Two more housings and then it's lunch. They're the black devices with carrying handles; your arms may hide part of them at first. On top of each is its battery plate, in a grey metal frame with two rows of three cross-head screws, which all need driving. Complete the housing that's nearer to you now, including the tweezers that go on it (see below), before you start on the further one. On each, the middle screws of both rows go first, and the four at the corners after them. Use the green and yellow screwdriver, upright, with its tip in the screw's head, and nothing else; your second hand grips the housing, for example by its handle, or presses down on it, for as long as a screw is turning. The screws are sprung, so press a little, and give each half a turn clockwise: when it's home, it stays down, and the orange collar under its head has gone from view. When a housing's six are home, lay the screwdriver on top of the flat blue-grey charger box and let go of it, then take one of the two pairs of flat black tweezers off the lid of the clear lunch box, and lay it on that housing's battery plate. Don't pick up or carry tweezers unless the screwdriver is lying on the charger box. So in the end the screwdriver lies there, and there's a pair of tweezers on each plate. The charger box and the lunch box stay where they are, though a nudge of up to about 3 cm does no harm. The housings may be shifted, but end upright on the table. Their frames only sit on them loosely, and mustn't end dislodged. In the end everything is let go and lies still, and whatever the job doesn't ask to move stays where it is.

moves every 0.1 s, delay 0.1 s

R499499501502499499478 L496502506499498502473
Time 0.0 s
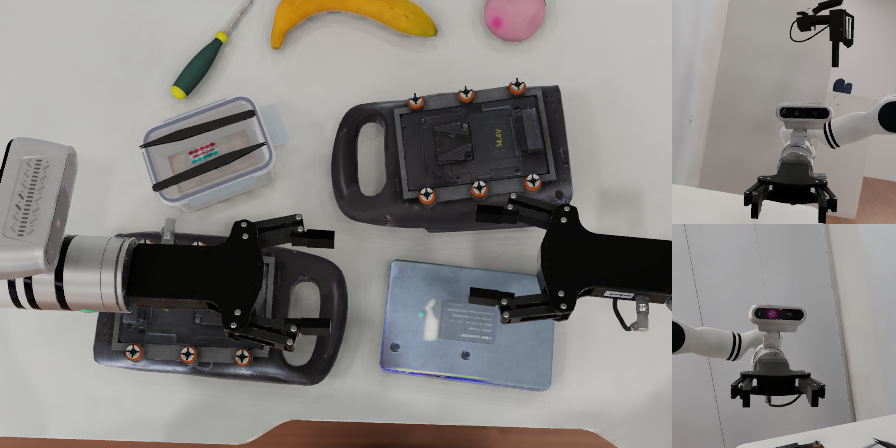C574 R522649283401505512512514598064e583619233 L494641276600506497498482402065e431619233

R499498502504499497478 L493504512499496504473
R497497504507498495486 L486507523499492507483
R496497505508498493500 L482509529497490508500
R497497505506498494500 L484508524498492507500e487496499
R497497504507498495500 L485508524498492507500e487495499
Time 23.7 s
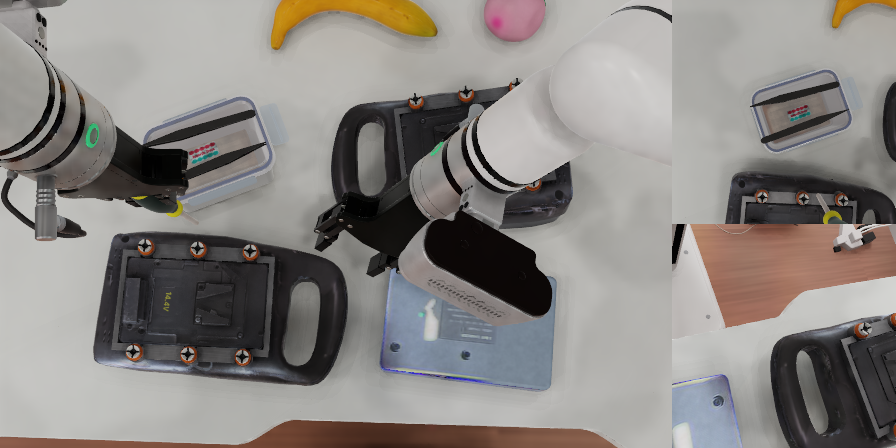C574 R496672285452587487415457528050e577598263 L462636291501600507600498505020e423585265

R498512489503493495500 L500501499496500504490e499481508
R499512489503493495500 L501500503498500502490
R499511490502494496500 L501500502
R499508492502495497500 L503500501499500501490
R500507494502496498500 L502501501e495483503
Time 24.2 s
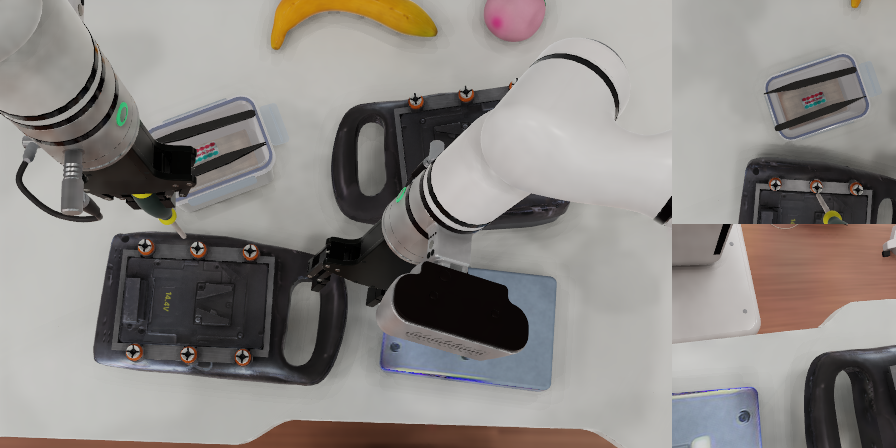C574 R495677280460590486409462517050e572599263 L461637291496600502600504506020e424580268

R499505496501497498500 Le492480502
R499504496501498498500 L500498503
R500504496501498498500 L501499502
R500504496501497499500 Le495484501
R500504496501497499500e498495504 Le493480501
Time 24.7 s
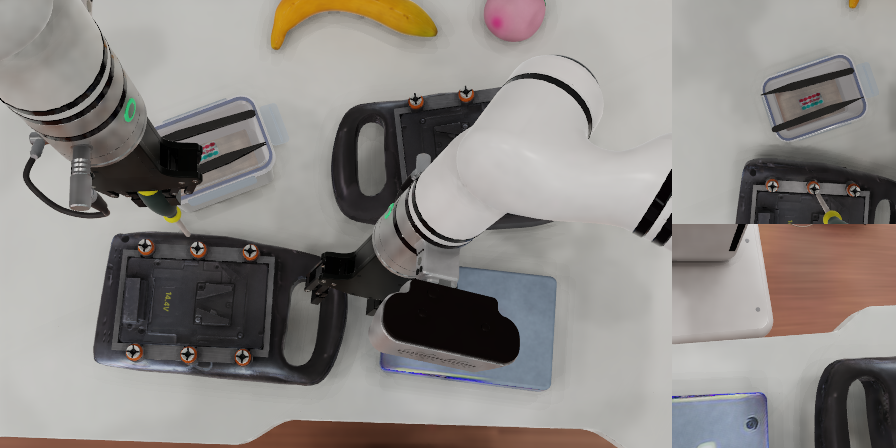C574 R495679278463592486407464512050e570598264 L461637291495600501600505505020e423576269

R501504497501498498500e499494504 L501498502
hold
hold
hold
hold
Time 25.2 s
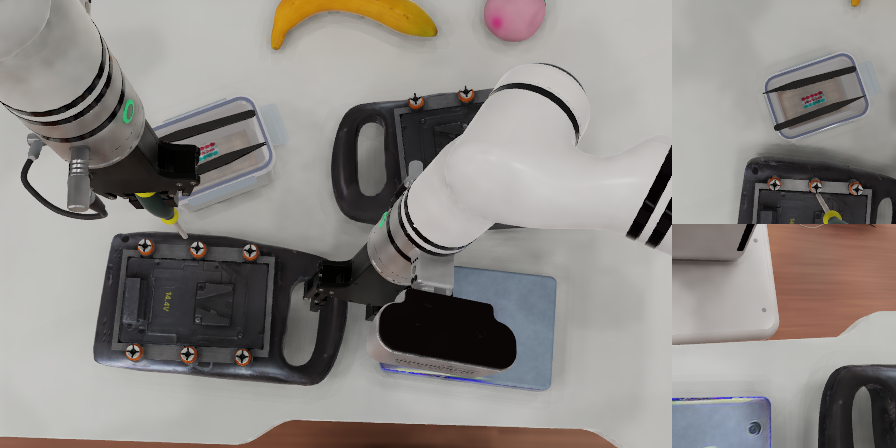C574 R494680277464592486407465510050e570597264 L462637291495600501600505505020e421572269

hold
hold
hold
hold
R498505499 L500500500501479500490
R496510499 L500500500502457500490
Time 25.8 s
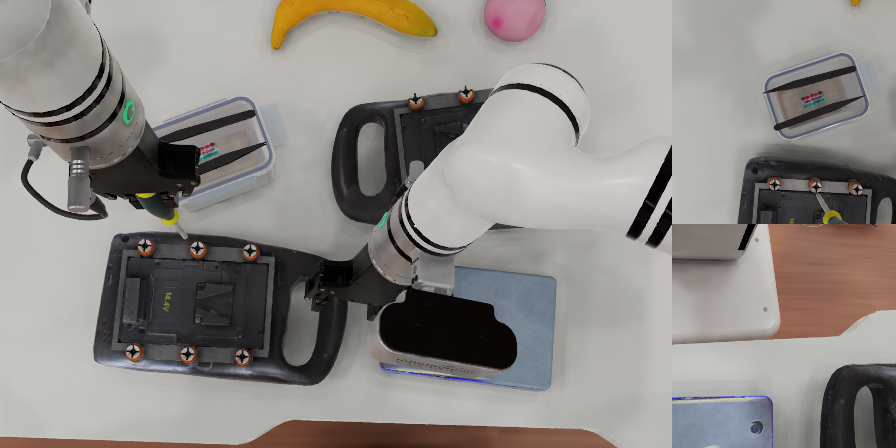C574 R495681278464592486407466511050e569598264 L462637291496600502598504520020e421572269

R494514497 L499500500502456500490
R493515496 L498501499502462501490
R494513496 L497501498501472501490e498492500
R495510496 L498500498501476501490e496489500
R496509497 L499498501502476500490
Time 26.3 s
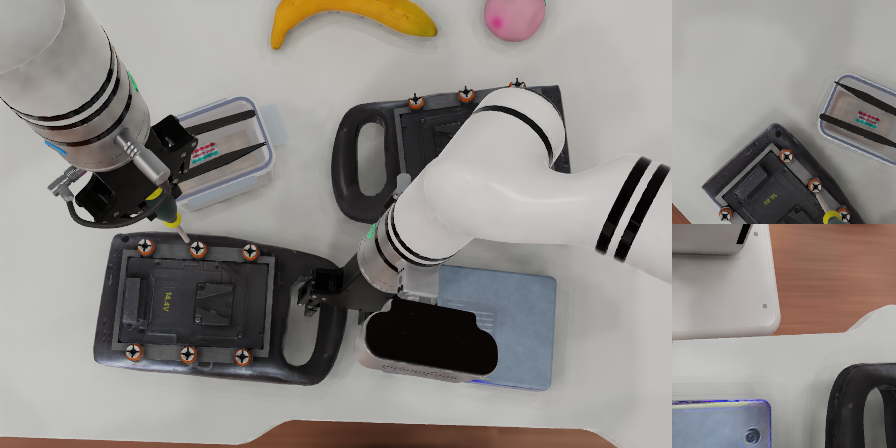C574 R492687277465593486407466510050e566600263 L462637291494600502563502578020e422572269

R497508497e497498502 L500500500502480500490
R497506497e498496503 L500500500501483500490
R497504500 L499501499500486500490
R498505499 L498500499500492501490e497491500
R497505497 L497500499e496489500
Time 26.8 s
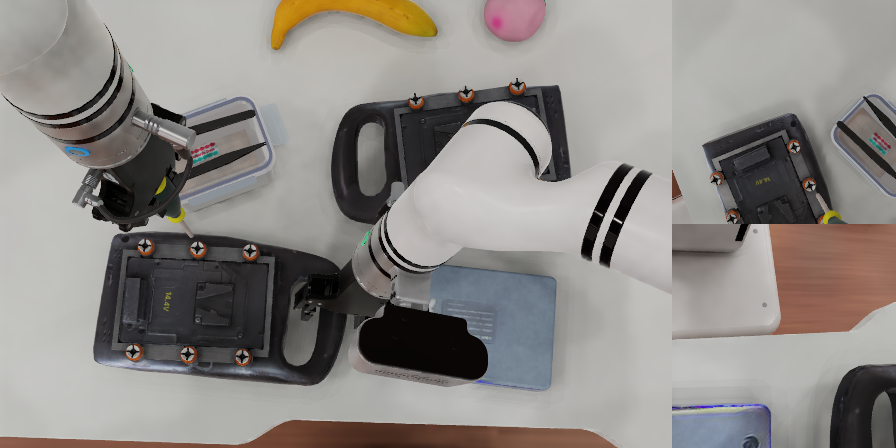C574 R491691277465593486407466510050e564600263 L462637291493600502538501592020e422570270

R497505497 L500499502
R498503498500500500460
R499501499500500500460
R500500499500500500463
R501500499500500500467
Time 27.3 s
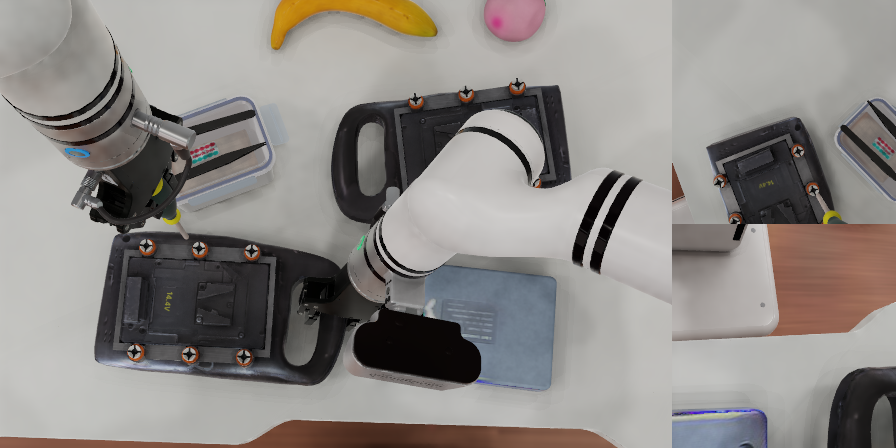C574 R490692276464592487407466511034e563600263 L462637291493600503538500592020e421568270

R501500499500499500467
R501501499500499500467
R500500499
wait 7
L500506499500496499490
L500513499501492499490
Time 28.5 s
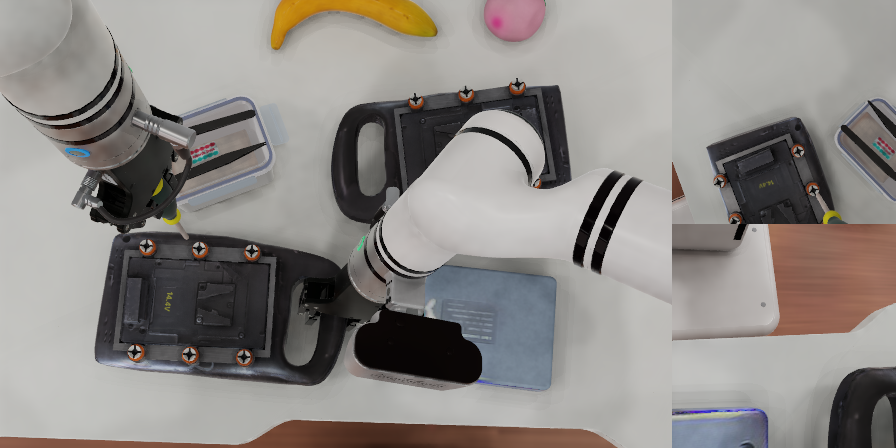C574 R490692276464592487407465510034e563600263 L462638291494600502536500593020e421569269

L499516498501488499490
L500513499500486499490
L500510499500489500490
L500507500501491500490
L500505499501491499490
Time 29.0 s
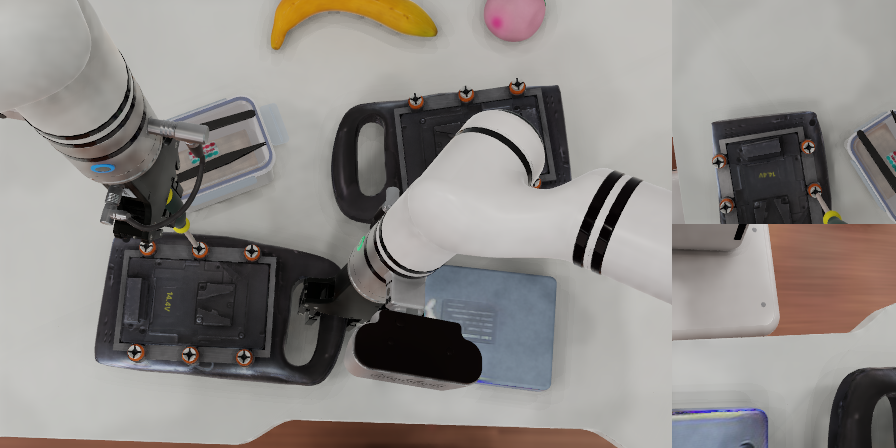C574 R490692276464592487407465510034e563600263 L462644291494600502514498599020e420573268

L499505499500495499490
L499505500
L499505500
L499505500500504500490
L499506500500508500490
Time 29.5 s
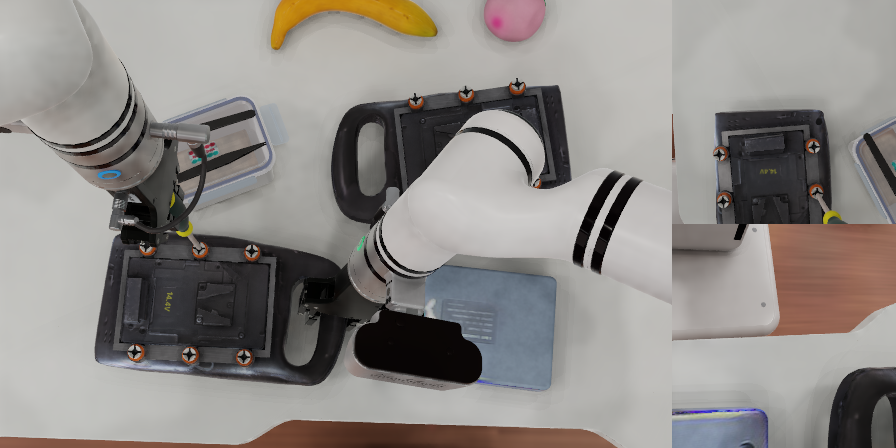C574 R490692276464592487407465510034e563600263 L462646291495600502513498599020e420574268

L499504500500507500490
L500502500499527500490
L500501500498549500490
L500501500497553500490
L500501500497552500490
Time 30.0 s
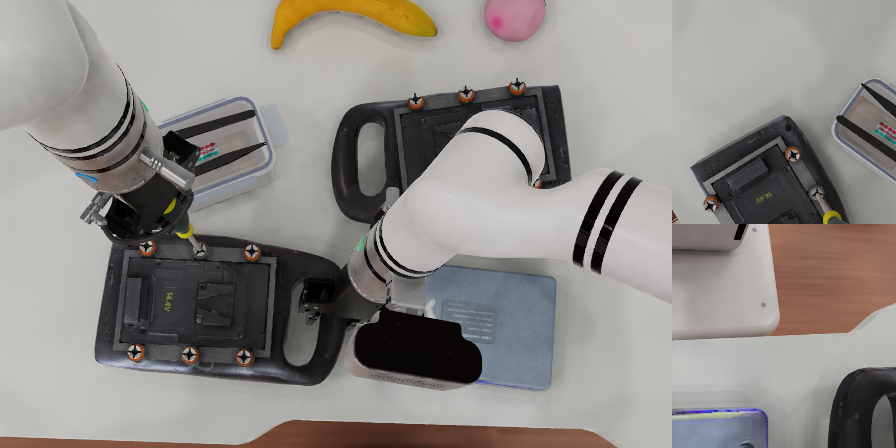C574 R490692276464592487407465510034e563600263 L462647291496600502570501571020e418573267

L499500500498552500490
L499500499498553500490
L499501500498552500490e500503499
L499501500497552500490e501504500
L499501499497553501490
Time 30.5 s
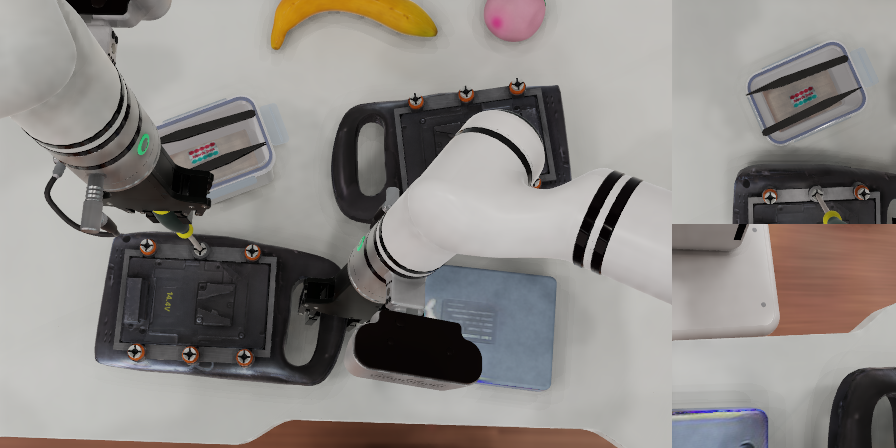C574 R490692276464592487407465510034e563600263 L462647291498600501597502475020e418571267

L499500499498553501490
L498500499497552500490
L498501500497552500490
L498501500498552501490
L498500500498552501490e503503501
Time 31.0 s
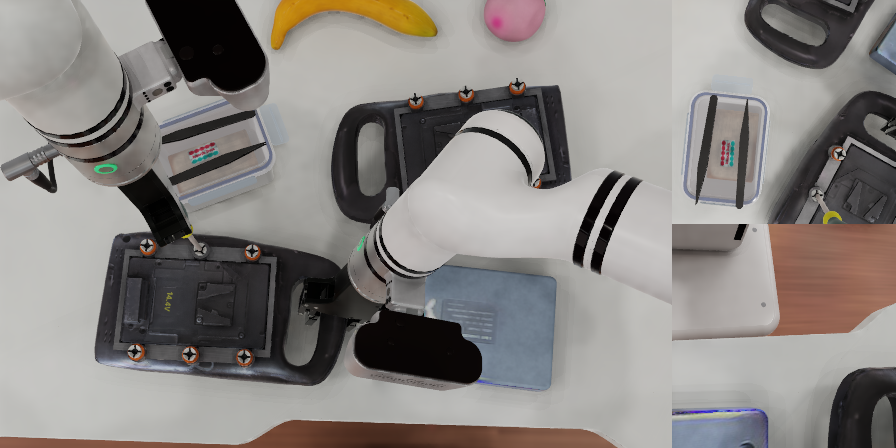C574 R490692276464592487407465510034e563600263 L462647291497600498527499404020e419570268

L498500500497552500490e503504501
L498501500497552500490
L498501500499529501490
L499501500500505501490
hold
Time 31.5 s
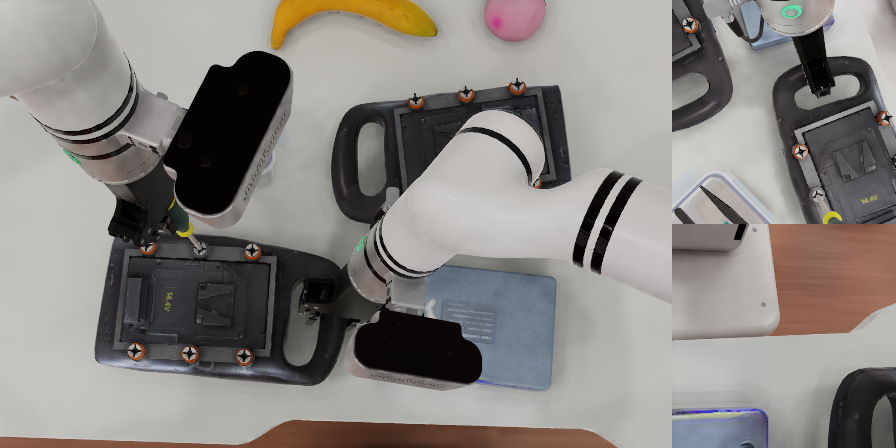C574 R490692276464592487407465510034e563600263 L462647291496600498462496408020e420569269

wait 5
L499491500
L499482500
L498475500
L498473499
L498483500
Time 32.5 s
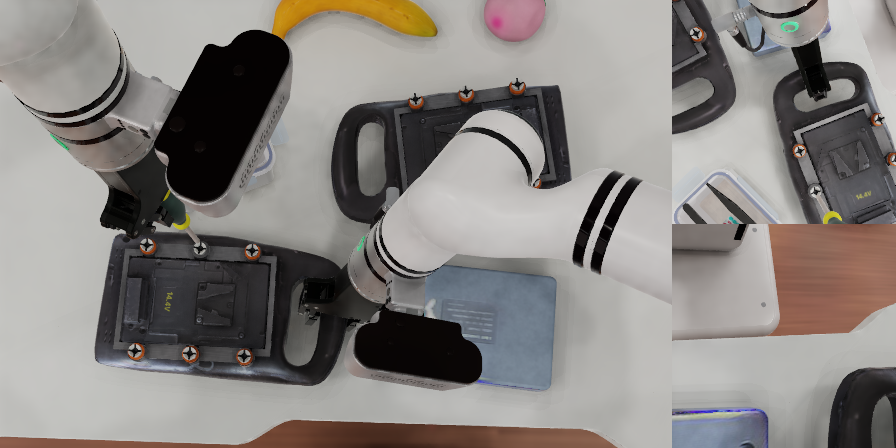C574 R490692276464592487407465510034e563600263 L463638291496600498462496408020e420566269

L497495500
L496499499
L496499499
L496499499
L496500499
L498500499
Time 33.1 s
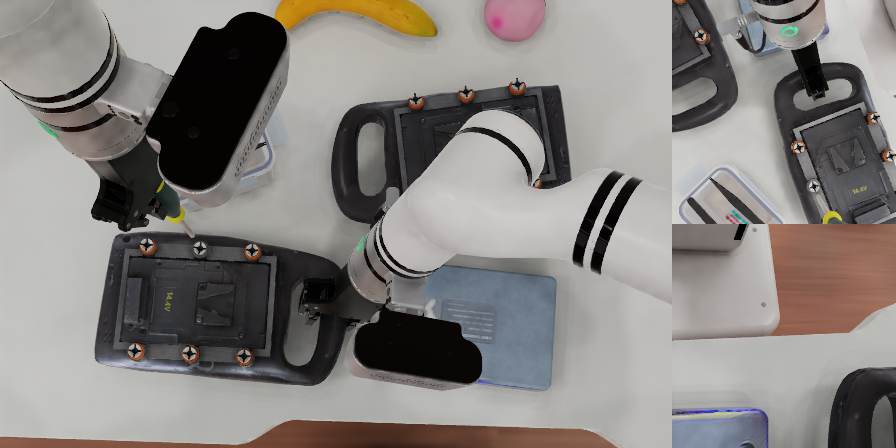C574 R490692276464592487407465510034e563600263 L463637291496600498462496408020e420564269

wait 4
L500501493500496500490
L500503487500493500490
L499506476500490500490
L499508468501485500490
L499505479500492499490
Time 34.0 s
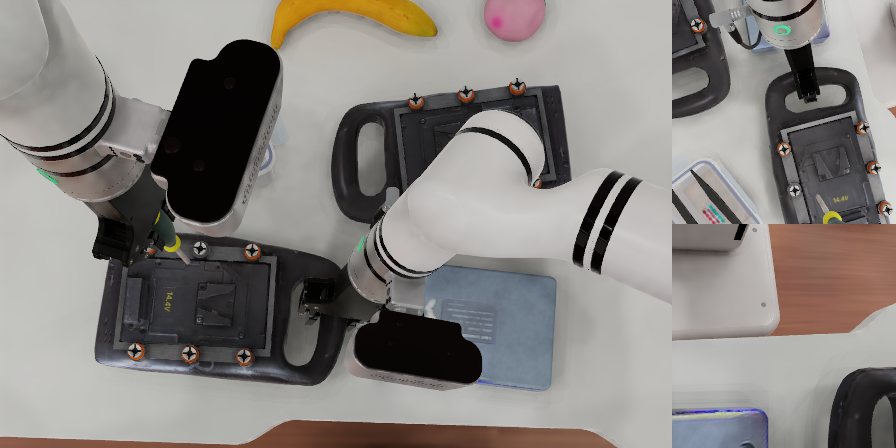C574 R490692276464592487407465510034e563600263 L462639282495600498479497402020e417566268

L500505480500492499490
L501507472501486499490
L502505480500492499490
L502504484500491499490
L503506479501485499490
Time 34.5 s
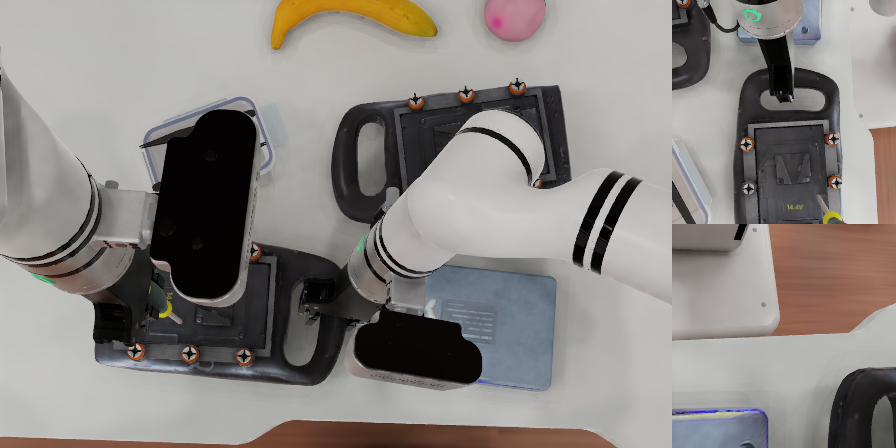C574 R490692276464592487407465510034e563600263 L460641271495600498498497400020e414569265

L503507482501485499490
L503507490501485499490
L503506496501488498490e499511497
L503505498500493498490e499510497
L501506499499496500490
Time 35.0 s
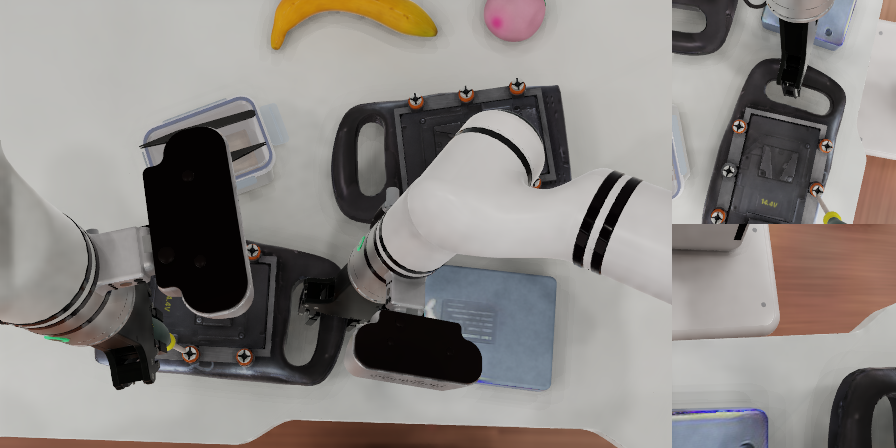C574 R490692276464592487407465510034e563600263 L461644266497600498522499402020e412572263

L501507499
L500507499500505500490
L500507499500511499490
L501505499498531500490
L501502500497549500490
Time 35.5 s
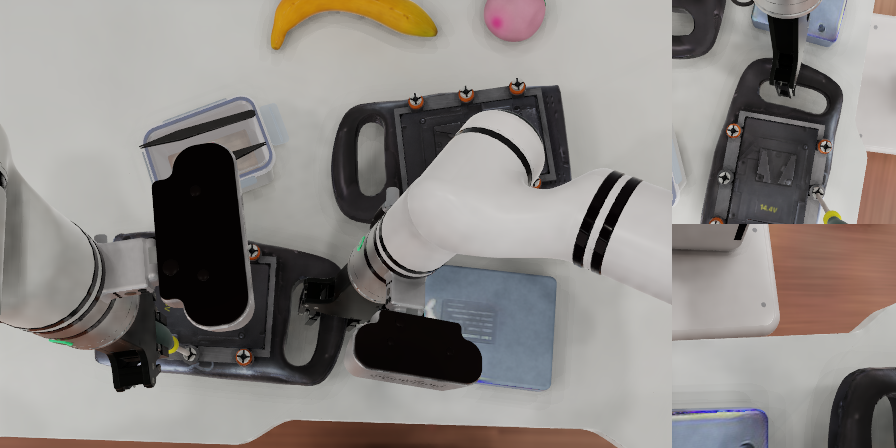C574 R490692276464592487407465510034e563600263 L460647266496600498497498400020e412574263

L501501500497552500490
L501501499497552500490
L501501499497553500490e505504503
L501501499497553500490e505505503
L501501499497553500490
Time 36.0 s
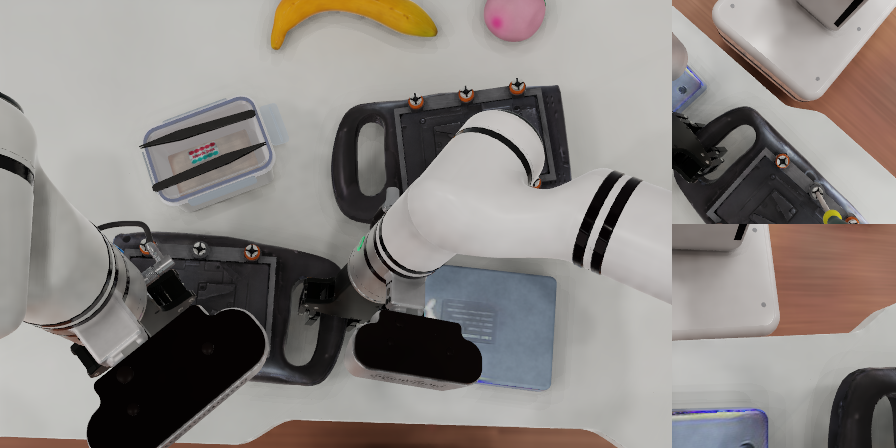C574 R490692276464592487407465510034e563600263 L461647266494600498412493452020e414573265

L501501499497553500490
L501501498497553500490
L500501498497553501490
L500501498497553501490
L500501499497553500490e501503500
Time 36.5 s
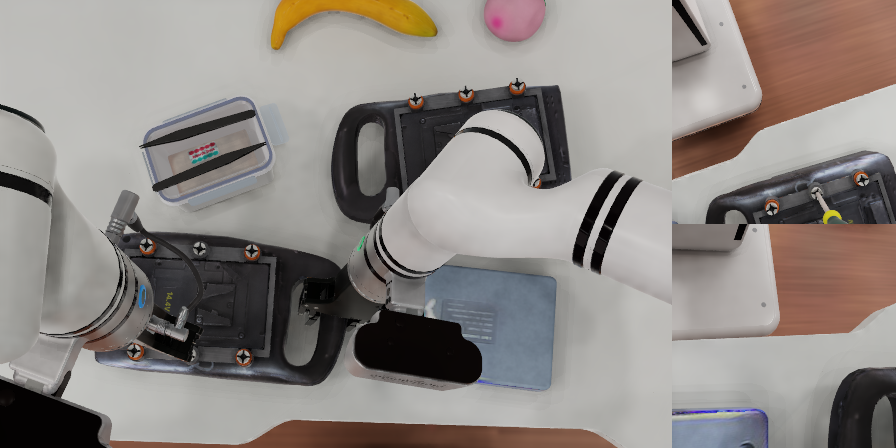C574 R490692276464592487407465510034e563600263 L461647266492600501415493552020e415572266

L499501499497553500490e499504498
L499501499497552500490
L500501499497552501490
L500501499497552501490
L500492499499529500490
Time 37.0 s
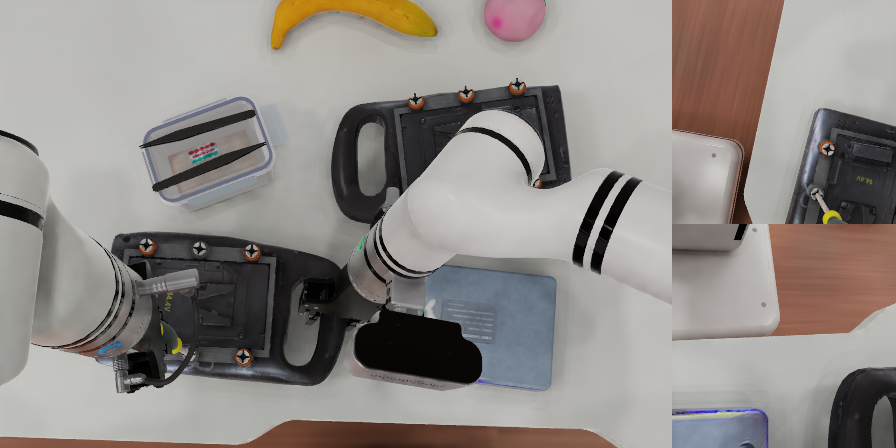C574 R490692276464592487407465510034e563600263 L461647266493600503502497600020e415570266

L500483499500505500490
L501476501
L501474501
L501485501e502493502
L500496501e501501501
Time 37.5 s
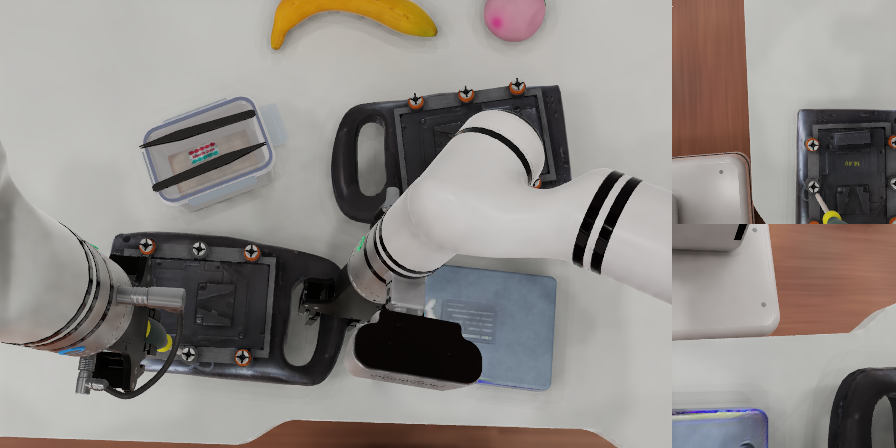C574 R490692276464592487407465510034e563600263 L461637266493600503506497600020e415565266

hold
hold
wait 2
L496501500500497500490
L492502500500494500490
L485505501501489500490
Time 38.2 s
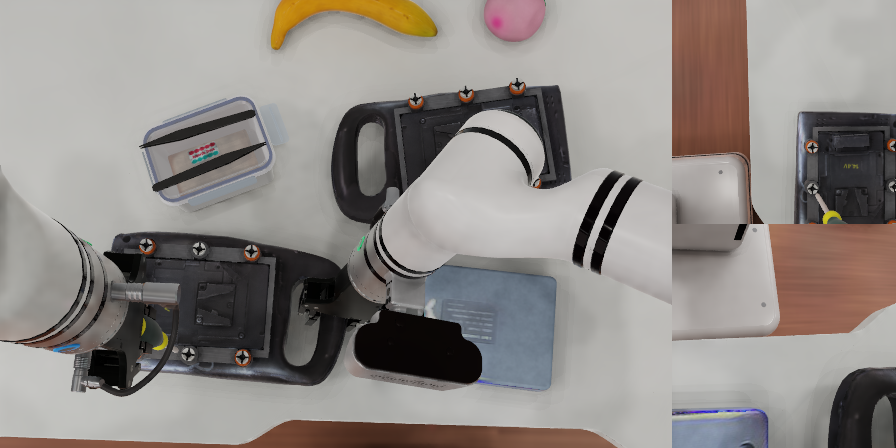C574 R490692276464592487407465510034e563600263 L460638266493600503502497600020e413565265

L481507501501485499490
L481507500501483499490
L481507500501482499490
L486506500501483499490
L490506500501483499490
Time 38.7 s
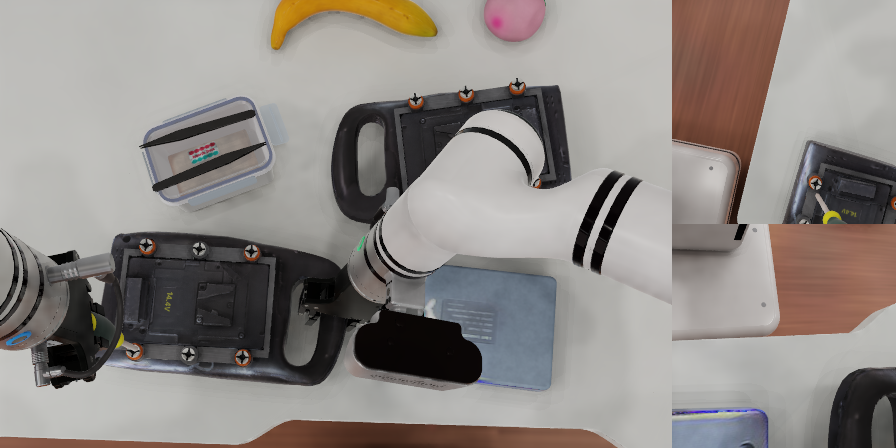C574 R490692276464592487407465510034e563600263 L449641266492600502471495596020e405566258

L497505500501484499490
L501505500501484499490
L503504500501488499490
L503503500501492499490
L503505500500496499490
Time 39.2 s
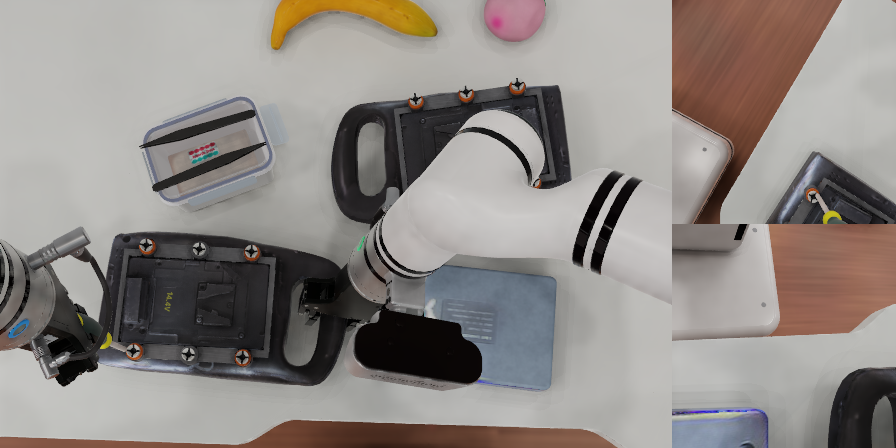C574 R490692276464592487407465510034e563600263 L448643267491600502448494585020e403568256

L502508500
L503508500500505499490
L503507500500510499490
L502505500498531499490
L500504498497549499490e496505494
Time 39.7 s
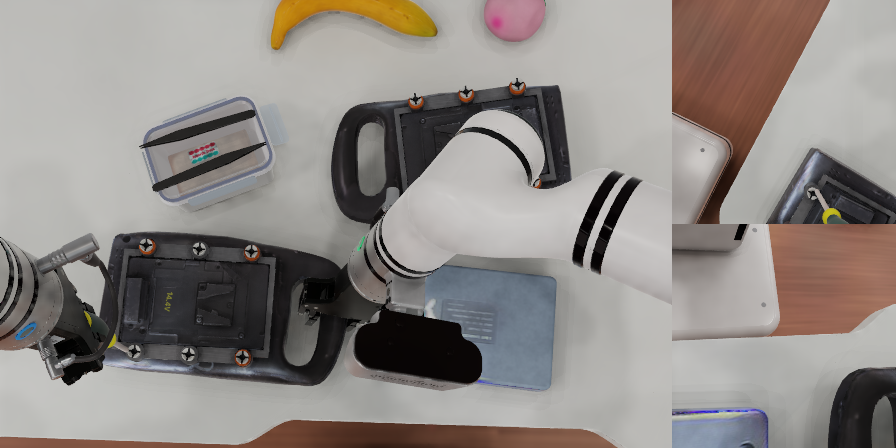C574 R490692276464592487407465510034e563600263 L449645267493600503472495596020e403569255

L498503497497551500490e495505493
L498503497497552501490
L498503498497552501490
L498503498497552501490
L498503498497552500490
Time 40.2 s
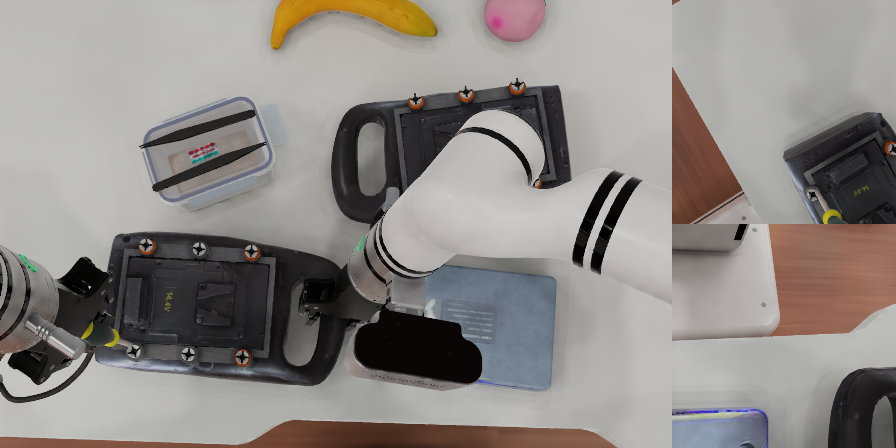C574 R490692276464592487407465510034e563600263 L448645267496600504568500573020e401569253

L499502497497552500490
L499502497496551500490
L499502497496552501490e499504498
L498502497497552501490e500506499
L498502497497553501490
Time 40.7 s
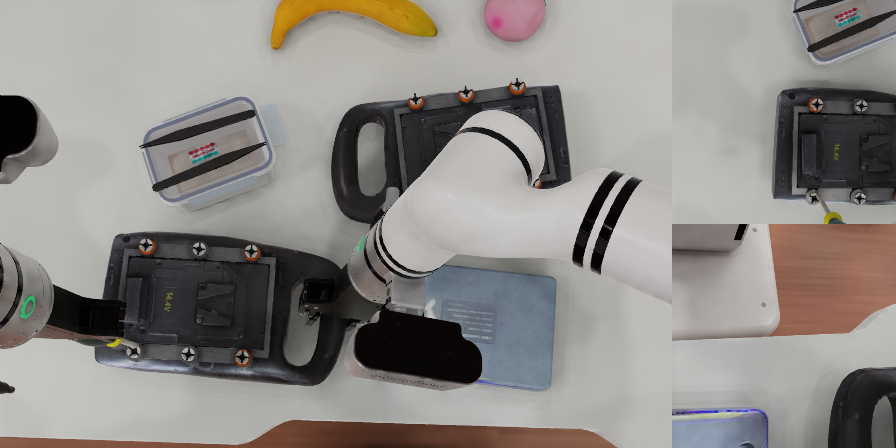C574 R490692276464592487407465510034e563600263 L449646267499600502597501477020e400568252

L497502498496551501490
L497502498497552501490
L497502499497552501490
L497502499497552501490
L497493500499528501490
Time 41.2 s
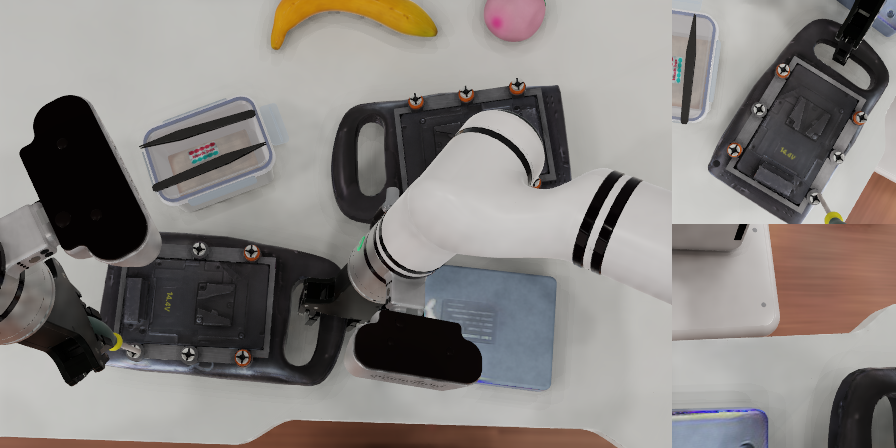C574 R490692276464592487407465510034e563600263 L449646267499600498530498405020e400567253

L498483499500505501490e502494503
L500476501e503490504
L501474500
L500484501501476500490
L500495501502452501490
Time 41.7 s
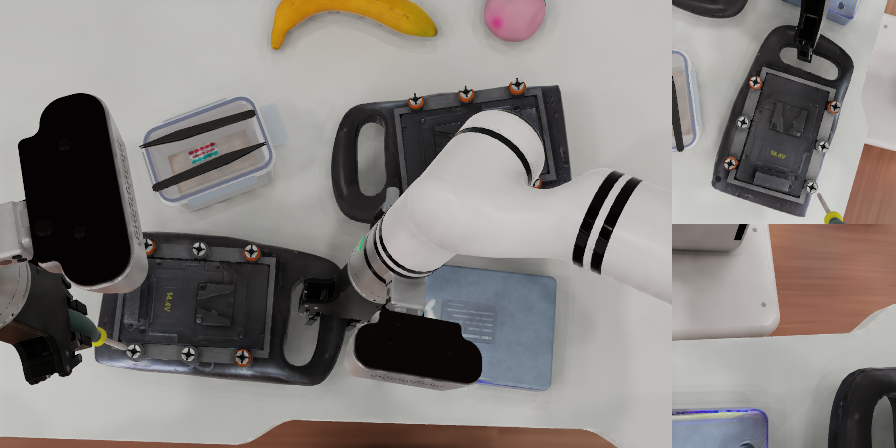C574 R490692276464592487407465510034e563600263 L448636266498600498542499409020e401563254

L501500500501471500490
L503500500501496499490
L503500500
L503500500
L503500501
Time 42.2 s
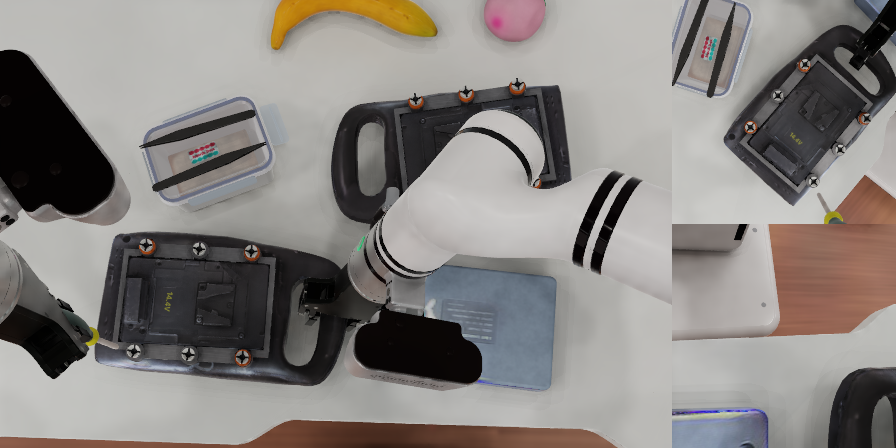C574 R490692276464592487407465510034e563600263 L448636266497600498563500422020e401562254

L503500501
hold
hold
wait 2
L500501506500497500490
L500503513500493500490
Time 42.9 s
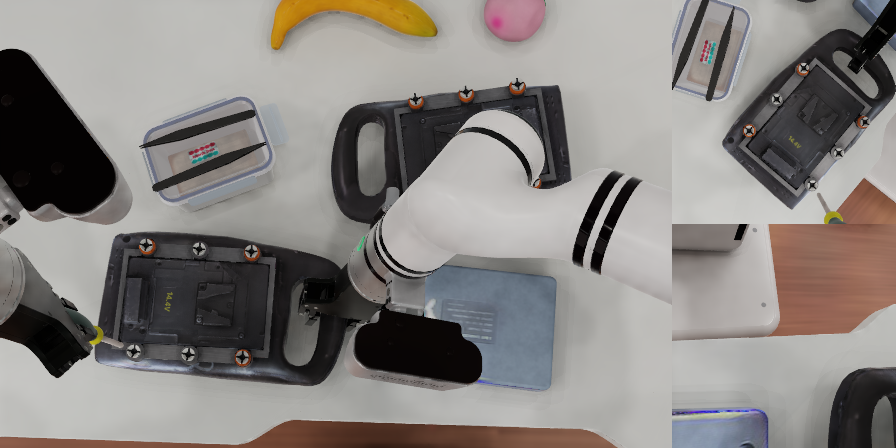C574 R490692276464592487407465510034e563600263 L448636268498600499566500424020e401562255

L501506524501488500490
L502507532501485500490
L502504520500491500490
L503505520500491500490
L502507529500486500490
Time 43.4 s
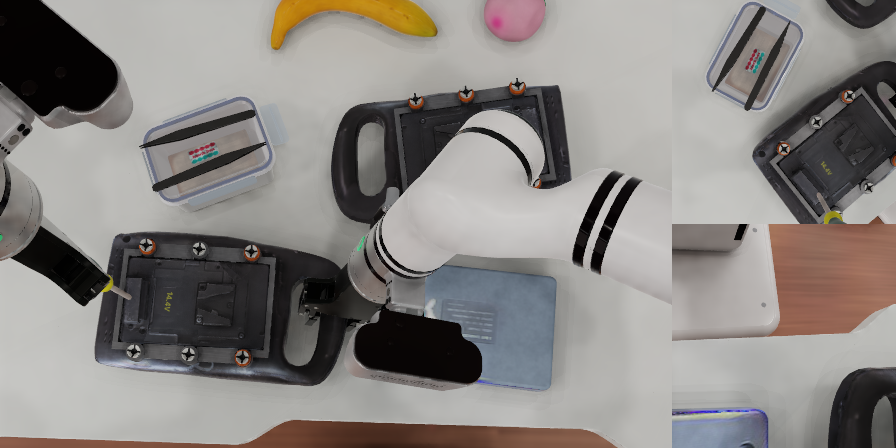C574 R490692276464592487407465510034e563600263 L449639279498600499579501439020e404564258

L502505521501491500490
L502504516501490500490
L501506522500485500490
L501507519501484500490
L502507509501484500490
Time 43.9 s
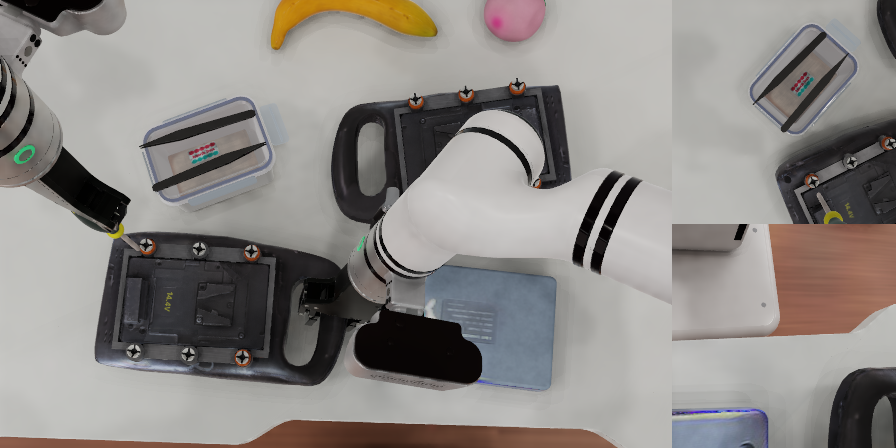C574 R490692276464592487407465510034e563600263 L449642291498600500592502461020e408566261

L501505503500488500490
L500504501500492500490
L500506500500496500490e501509499
L499508499e500510499
L498508497499505500490
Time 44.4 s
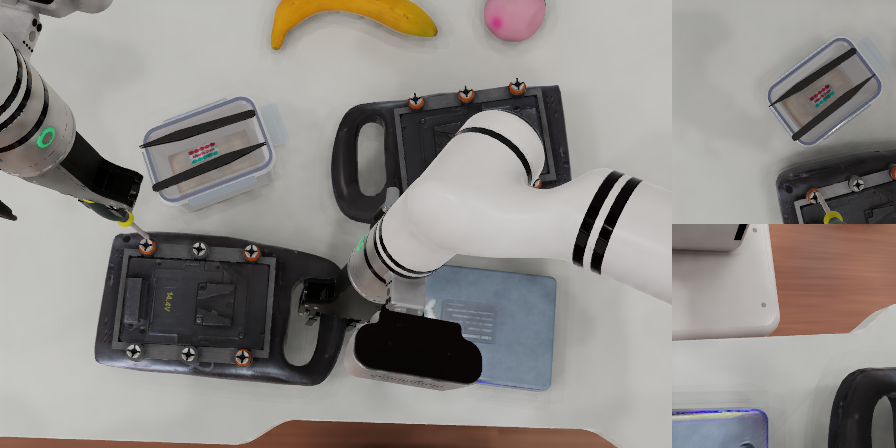C574 R490692276464592487407465510034e563600263 L450644292499600501596502474020e409568262

L497507498499511501490
L499505499498530501490
L500502500497549500490
L500500500497552500490
L501500500498552500490
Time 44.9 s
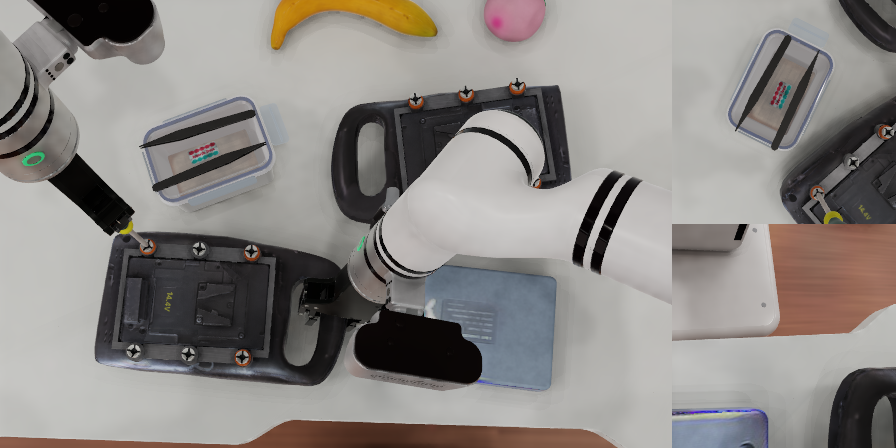C574 R490692276464592487407465510034e563600263 L449646291497600498559500419020e410569262

L500500500498553500490
L500500500497553500490
L500500501497552500490
L500500500497552500490
L501500500498552500490e503503502
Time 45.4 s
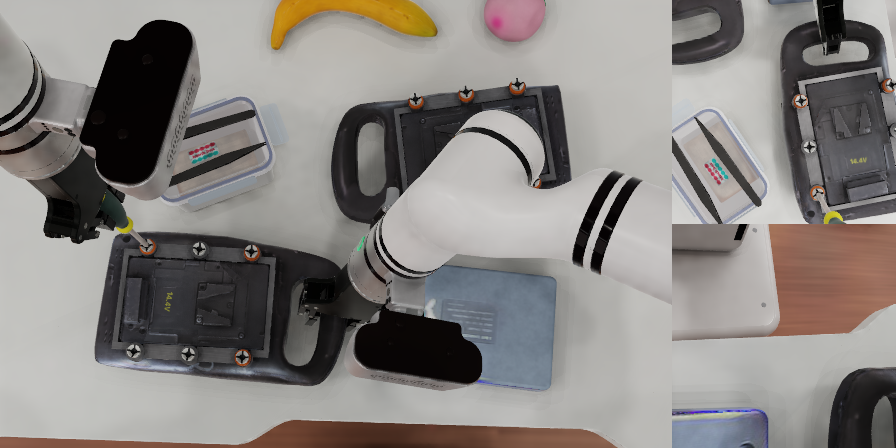C574 R490692276464592487407465510034e563600263 L449646291495600498459496409020e411567263

L500500500498552500490e502504501
L500501500497553501490
L500501500497553501490
L500500500498553500490
L500500500498552500490
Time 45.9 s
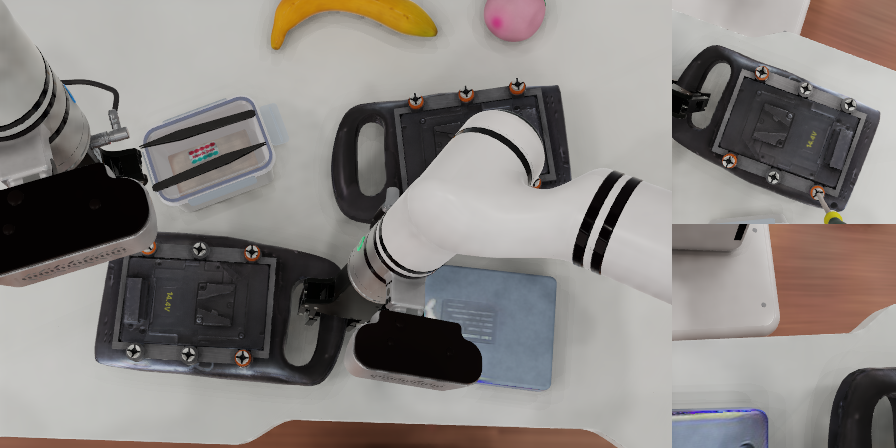C574 R490692276464592487407465510034e563600263 L449646292493600500401493489020e411567264

L499500500498552500490
L500500500498553500490
L500491500499529500490
L500482500500504500490
L500475499e503491503
